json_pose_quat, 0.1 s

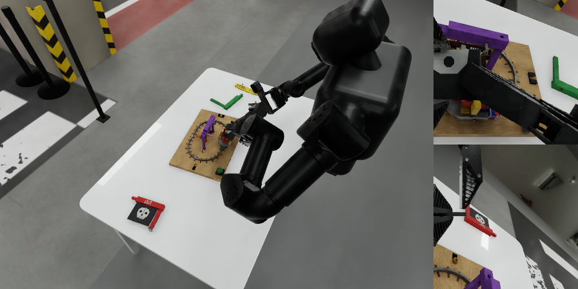R 388 -18 202, 44 89 -15, 60 -41 -68, 4. L 385 12 192, 60 -40 -69, -80 -26 -54, 49. Camera 49 745 1082, 31 -55 -78, -87 -50 0
{"right": {"position": [0.388, -0.018, 0.202], "rotation": [0.526, -0.746, -0.133, -0.387], "gripper": 0.004}, "left": {"position": [0.385, 0.012, 0.192], "rotation": [0.053, -0.691, 0.607, -0.388], "gripper": 0.049}}

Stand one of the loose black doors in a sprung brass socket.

{"right": {"rotation": [0.525, -0.746, -0.133, -0.387], "gripper": 0.000}, "left": {"gripper": 0.007}}
